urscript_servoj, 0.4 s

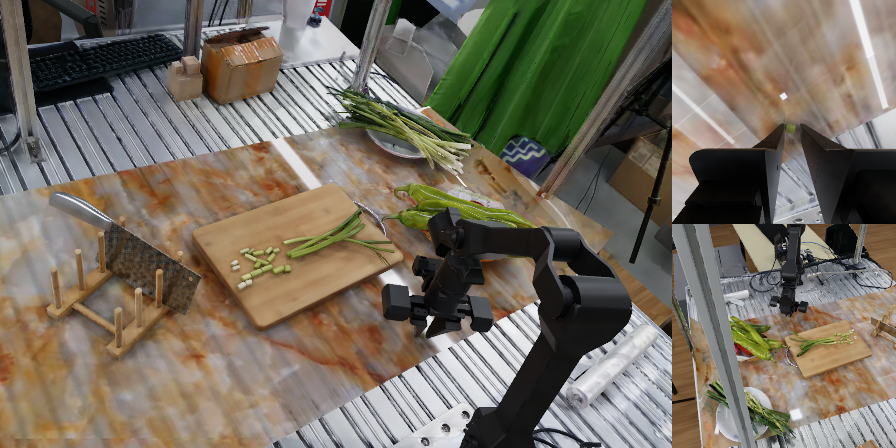R joints -27 101 54 -44 0 7, 244 -128 12, -2 0 -100, -56 -83 1, 17. Camera -28 479 804, 48 -53 -69, -55 -80 23
servoj([-0.4791, 1.7611, 0.9454, -0.7742, 0.0063, 0.1150])
rq_move(205)

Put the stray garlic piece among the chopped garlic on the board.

servoj([-0.4763, 1.7605, 0.9424, -0.7686, 0.0037, 0.1175])
rq_move(250)
